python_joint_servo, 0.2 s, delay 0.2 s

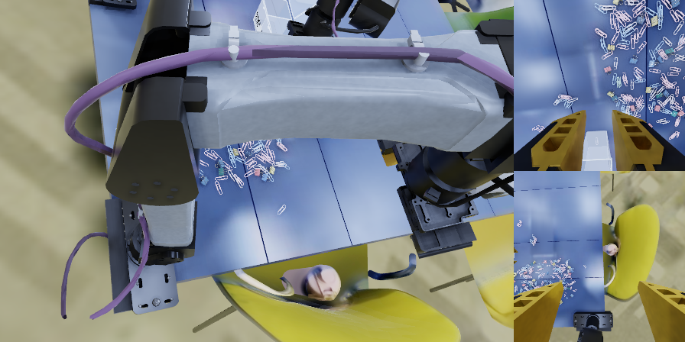R joints -13 77 96 -83 -6 -11, 276 -353 304, 46 1 -89, 0 -100 -2, 93. L joints -40 125 111 -70 11 56, 326 0 106, -4 -22 -98, -99 12 1, 30. Camera -91 -434 626, 43 34 -84, 90 -22 38
right.servo_j([-0.222, 1.352, 1.684, -1.442, -0.113, -0.186])
right.gripper.move(0.093)
left.servo_j([-0.691, 2.177, 1.944, -1.226, 0.193, 0.985])
left.gripper.move(0.030)

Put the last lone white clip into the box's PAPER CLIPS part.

left.servo_j([-0.774, 2.228, 1.958, -1.047, 0.348, 0.888])
